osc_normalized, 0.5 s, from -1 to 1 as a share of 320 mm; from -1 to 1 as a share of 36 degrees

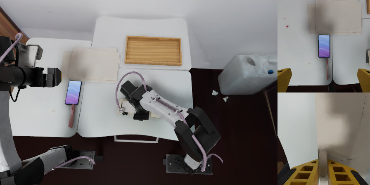R 218 -47 54, -5 -5 -100, 100 -8 -5, 8. L 280 322 320, 47 0 -88, 0 -100 0, 94. Camera 19 -25 879, 36 0 -93, 4 -100 2

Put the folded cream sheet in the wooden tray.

[0.001, 0.000, 0.000, 0.000, -0.014, 0.003, 0.93, 0.000, 0.000, 0.000, 0.000, 0.000, 0.000, -1.00]
